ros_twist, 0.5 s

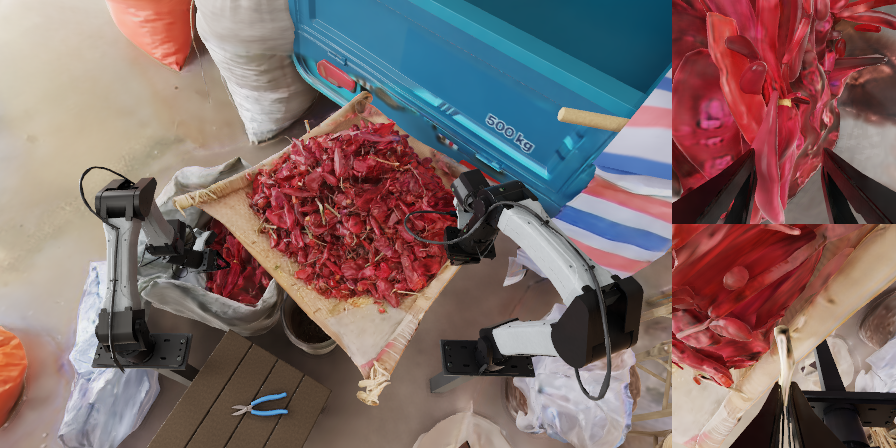R 188 -312 613, -4 9 -100, -4 -100 -9, 7. L 321 325 239, 14 -64 -75, -13 -77 63, 48. Camera -193 -25 1428, 50 -1 -87, 2 -100 3

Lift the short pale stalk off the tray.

right_twist: {linear: {x: -0.002, y: 0.002, z: 0.000}, angular: {x: 0.01, y: 0.00, z: 0.00}}
right_gripper: {position: 0.004}
left_twist: {linear: {x: 0.000, y: 0.000, z: 0.000}, angular: {x: 0.00, y: 0.00, z: 0.00}}
left_gripper: {position: 0.049}
